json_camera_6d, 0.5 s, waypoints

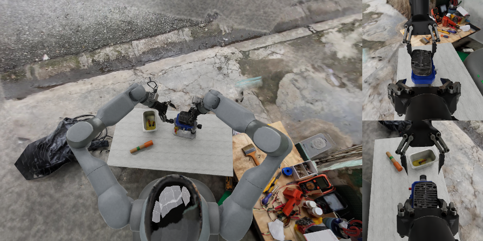R 38 -16 1177, -42 28 86, 21 -90 39, 67. L -42 -30 1181, 66 39 64, -20 91 -36, 96. Camera 1553, 1 -39 -92
{"right": {"position": [0.038, -0.016, 1.177], "rotation": [-0.886, -0.342, -0.313, 0.207, -0.896, 0.394], "gripper": 0.067}, "left": {"position": [-0.042, -0.030, 1.181], "rotation": [0.724, -0.109, -0.681, -0.199, 0.912, -0.357], "gripper": 0.096}}

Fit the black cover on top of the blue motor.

{"right": {"position": [0.032, -0.017, 1.185], "rotation": [-0.862, -0.402, -0.309, 0.199, -0.829, 0.523], "gripper": 0.026}, "left": {"position": [-0.042, -0.031, 1.180], "rotation": [0.723, -0.109, -0.682, -0.199, 0.913, -0.357], "gripper": 0.096}}
